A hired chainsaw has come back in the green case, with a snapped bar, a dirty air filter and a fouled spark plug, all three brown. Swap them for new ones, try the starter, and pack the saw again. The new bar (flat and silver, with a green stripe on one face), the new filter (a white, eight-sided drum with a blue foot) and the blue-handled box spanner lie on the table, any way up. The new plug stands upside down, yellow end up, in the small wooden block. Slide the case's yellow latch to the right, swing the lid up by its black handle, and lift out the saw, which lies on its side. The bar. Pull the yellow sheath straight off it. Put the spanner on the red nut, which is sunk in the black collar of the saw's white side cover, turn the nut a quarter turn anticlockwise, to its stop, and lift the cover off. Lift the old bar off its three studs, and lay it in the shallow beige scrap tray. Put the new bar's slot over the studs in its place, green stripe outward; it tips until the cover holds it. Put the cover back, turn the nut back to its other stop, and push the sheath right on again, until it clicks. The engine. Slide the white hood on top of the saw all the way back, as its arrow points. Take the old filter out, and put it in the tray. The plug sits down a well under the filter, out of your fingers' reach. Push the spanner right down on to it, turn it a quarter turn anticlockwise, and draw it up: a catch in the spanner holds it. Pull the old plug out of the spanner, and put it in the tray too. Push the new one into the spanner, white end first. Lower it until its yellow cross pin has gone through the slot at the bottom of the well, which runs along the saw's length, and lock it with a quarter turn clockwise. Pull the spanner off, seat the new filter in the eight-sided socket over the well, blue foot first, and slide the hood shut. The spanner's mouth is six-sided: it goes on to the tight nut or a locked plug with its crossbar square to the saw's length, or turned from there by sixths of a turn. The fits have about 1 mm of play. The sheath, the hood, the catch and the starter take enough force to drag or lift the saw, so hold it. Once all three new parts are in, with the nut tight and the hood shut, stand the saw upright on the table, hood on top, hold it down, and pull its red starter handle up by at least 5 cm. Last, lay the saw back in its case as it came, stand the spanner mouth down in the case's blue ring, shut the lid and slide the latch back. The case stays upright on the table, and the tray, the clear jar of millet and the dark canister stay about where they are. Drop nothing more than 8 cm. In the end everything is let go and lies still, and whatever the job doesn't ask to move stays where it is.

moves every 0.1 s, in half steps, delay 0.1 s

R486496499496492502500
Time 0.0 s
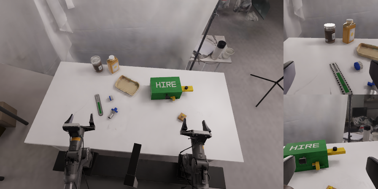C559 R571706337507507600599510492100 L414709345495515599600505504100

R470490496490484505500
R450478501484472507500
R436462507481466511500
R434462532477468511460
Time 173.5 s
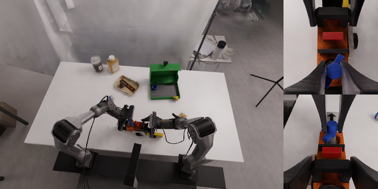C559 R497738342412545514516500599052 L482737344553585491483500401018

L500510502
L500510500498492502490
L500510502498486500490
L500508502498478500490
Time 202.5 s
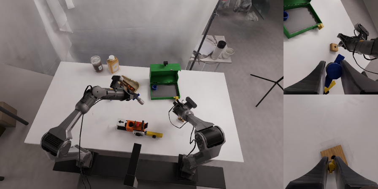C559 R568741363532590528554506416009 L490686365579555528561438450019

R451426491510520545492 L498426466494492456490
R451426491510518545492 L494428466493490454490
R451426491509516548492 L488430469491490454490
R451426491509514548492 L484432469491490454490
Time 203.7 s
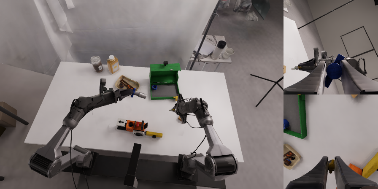C559 R546712356465587535508540409009 L486660355592509537524411462019

R447412489517498549492 L498500494
R447412489517498549492 L498500494
R447412487519496551492 L498498496
R445416485517494551492
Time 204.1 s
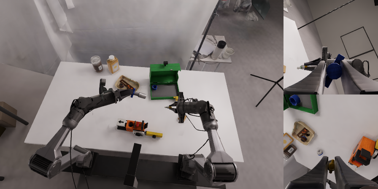C559 R538701355444572541495546412009 L486660355592509538524411462019

R447418481517492549492
R447418481517492549492
R449418479519492549492
R449418479519490549492
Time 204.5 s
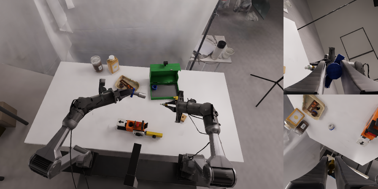C559 R531692353429555544485549414009 L485660355592508538524411462019

R449418477519488549492
R449418477519486549492
R465436480514490535492
R467440482514490531492
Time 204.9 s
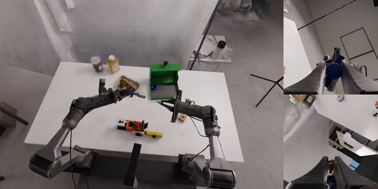C559 R524682351416532543476549416009 L485660355592508538524411462019

R467444482514490529492
R467444482514490527492
R475456483511492519492
R475464487509494514492
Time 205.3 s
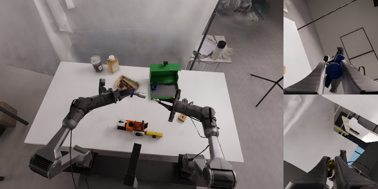C559 R520676350411518542471549418009 L485660355592508538524410462019

R473470489507494510492
R473472491506496508492
R478474497506498506492
R484476499506498506492
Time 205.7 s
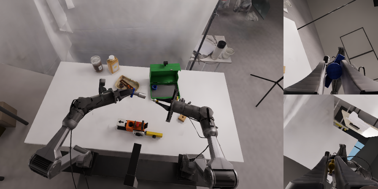C559 R516674349409515540472549417009 L485660355592508538524410462019

R486474499504500506492
R482472501504500506492
R480472501504500506492
R486472501506500506492
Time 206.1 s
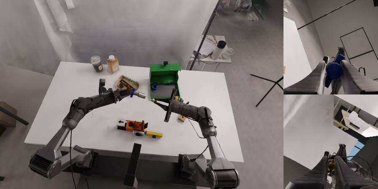C559 R514674349409515540472549417009 L485660355592508538524410462019

R492474500506500506492
R494476500504498504492
R494476498504498504492
R494476498506498504492
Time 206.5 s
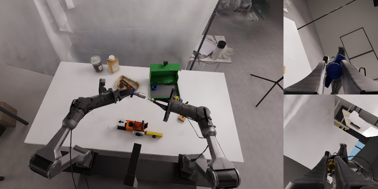C559 R514674350410515540471549417009 L485660355592508538524410462019

R494478496506498504492
R496482498
R498486500
R500490498
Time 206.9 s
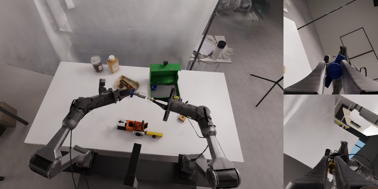C559 R513671350409513540471549418009 L485660355592508538524410462019

R500494498
hold
hold
R494494500500502506492
R488490503503504512492
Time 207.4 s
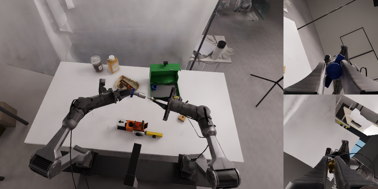C559 R513671350409512540471550418009 L485660355592508538524410462019

R480490503501504510492
R474496505498504506492
R474500505
R474500505496502502492
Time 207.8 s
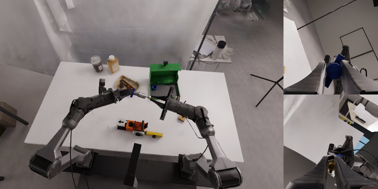C559 R509668350409507541468550420009 L485660355592508538523410462019

R478498503490498503492
R482498505486496503492
R484496503482496503492
R484496501482494501492
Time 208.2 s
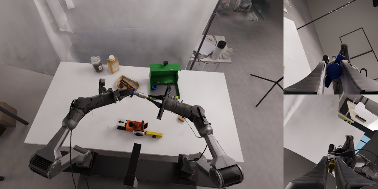C559 R506668351409508540467546417009 L485660355592508538523410462019

R488498501496498500492
R490498501508502498492
R490498499520504497492
R490498499524506497492
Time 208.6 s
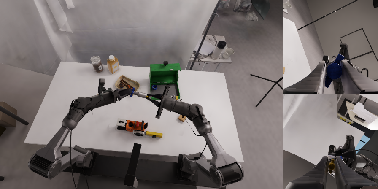C559 R504667352409509541467547418009 L485660356592508539523410463019

R492498496522506499492 L502502498
R496500496520506499492
R496498494506502500492 L504502496
R496496494492498502492 L504502496
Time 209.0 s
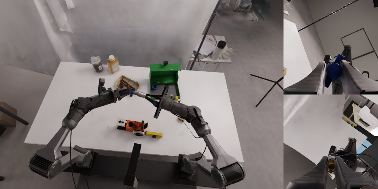C559 R503667353411506545466556425009 L485660356592508539524411461019

R494496492484494505492 L504502496
R492496492482494505492 L502502496
R492496492486494505492 L502502496
R494496494490494505492 L504502496
